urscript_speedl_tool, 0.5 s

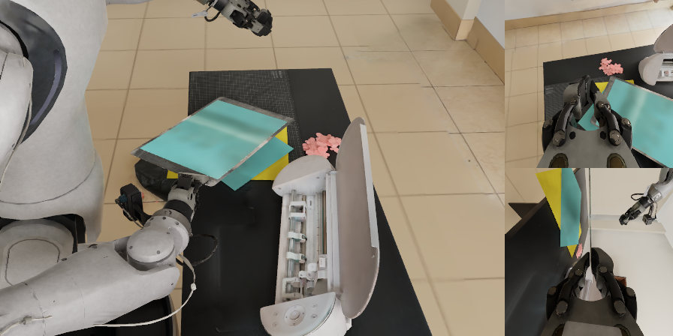R -115 684 690, 18 16 97, 2 -99 16, 2. L 34 547 1053, 82 57 -8, -9 -1 -100, 0. Camera 808, 0 69 72, 100 0 0

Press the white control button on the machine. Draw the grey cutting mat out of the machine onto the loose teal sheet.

speedl(in_tool([0.017, -0.046, 0.107, -0.02, 0.00, 0.00]), a=5) # right
rq_move(255) # right
speedl(in_tool([0.000, 0.000, 0.000, 0.00, 0.00, 0.00]), a=5) # left
rq_move(255) # left
